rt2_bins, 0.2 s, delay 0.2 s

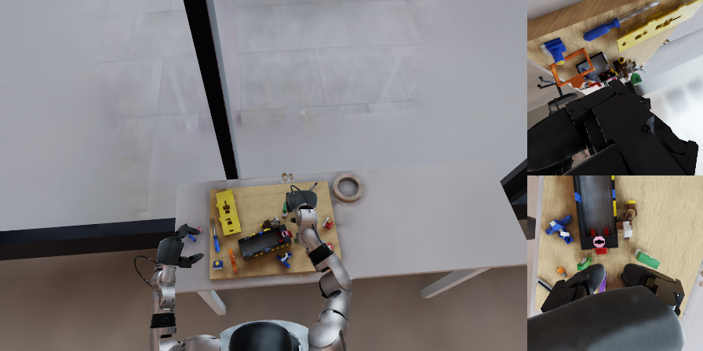R 398 -103 140, -6 19 -98, 97 24 -1, 22, tips -11 62 126, -11 91 124, -47 34 57. L 309 188 155, 27 -88 -38, 90 9 42, 54, tips 30 45 121, 32 108 127, 51 33 44. Camera -41 -21 1173, 49 0 -87, -3 -100 -2

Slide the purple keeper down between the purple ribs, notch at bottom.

0 125 118 115 108 124 125 179 128 128 128 128 128 128 128 128 128 128 128 128 128 128 128 93 128 128 128 128 128 128 128 128 128
